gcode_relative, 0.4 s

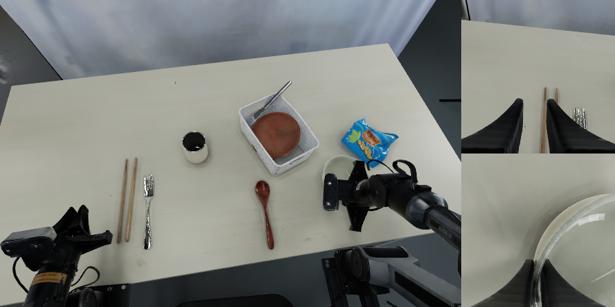R 166 -328 49, 23 -7 -97, 93 -29 24, 5. L 180 291 172, 95 0 -33, 2 -100 7, 16. Camera -8 -2 718, 46 -6 -89, -14 -99 0

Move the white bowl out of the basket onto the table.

T1 G91 G1 X1.7 Y-0.9 Z-7.2 A0.0 B0.0 C0.0 S0.0
T2 G91 G1 X0.0 Y0.0 Z0.7 A0.0 B0.0 C0.0 S17.0
